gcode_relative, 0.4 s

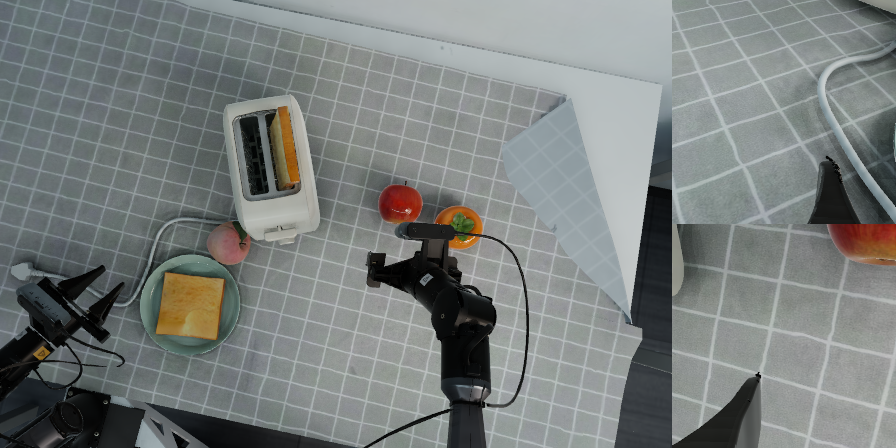R 392 -200 106, 26 29 -92, 17 -95 -26, 97. L 251 285 77, 80 -42 -43, -46 -89 1, 39. Camera 348 -94 922, 10 2 -99, 21 -98 1

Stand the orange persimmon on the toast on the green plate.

T1 G91 G1 X24.5 Y-40.2 Z3.4 A-4.6 B-1.2 C6.4 S97.3
T2 G91 G1 X0.0 Y0.0 Z0.0 A0.0 B0.0 C0.0 S39.7
